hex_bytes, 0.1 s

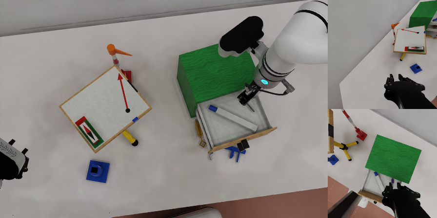R 207 775 241, 0 100 -1, 79 0 62, 23. L -312 704 102, -4 85 52, 76 36 -54, 25. Camera 935, 0 97 26, 100 0 0

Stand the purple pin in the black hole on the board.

8017FE83E800800800A6B800800800800800800987
